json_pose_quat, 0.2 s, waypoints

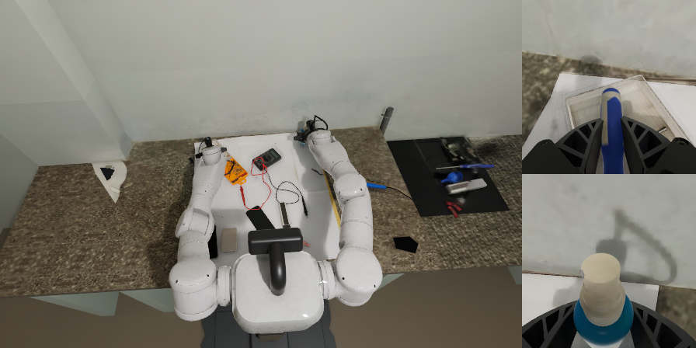R 762 -224 61, 78 11 -62, 13 -99 -1, 38. L 729 248 21, 73 18 -66, 25 -97 1, 22. Camera -163 39 1138, 55 -3 -84, -6 -100 -1
{"right": {"position": [0.762, -0.224, 0.061], "rotation": [0.032, -0.897, -0.057, -0.436], "gripper": 0.038}, "left": {"position": [0.729, 0.248, 0.021], "rotation": [0.049, -0.904, -0.114, -0.409], "gripper": 0.022}}

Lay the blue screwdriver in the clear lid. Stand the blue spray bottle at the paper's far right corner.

{"right": {"position": [0.761, -0.223, 0.059], "rotation": [0.032, -0.897, -0.058, -0.436], "gripper": 0.060}, "left": {"position": [0.729, 0.248, 0.020], "rotation": [0.053, -0.906, -0.112, -0.405], "gripper": 0.037}}
